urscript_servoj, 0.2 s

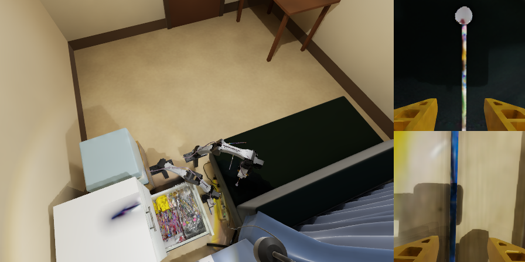R joints 44 179 121 -30 22 42, 379 127 -91, 28 -24 -93, 0 -97 25, 42. L joints 45 129 133 -93 17 96, 337 437 362, 23 -18 -96, -76 -65 -6, 39. Camera 609 -64 1914, -43 17 -89, 36 93 0
servoj([0.7692, 3.1249, 2.1081, -0.5195, 0.3815, 0.7245]) # right
rq_move(142) # right
servoj([0.7929, 2.2450, 2.3196, -1.6179, 0.3004, 1.6718]) # left
rq_move(148) # left

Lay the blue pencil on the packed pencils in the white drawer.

servoj([0.7746, 3.1580, 2.1219, -0.5022, 0.3798, 0.7412]) # right
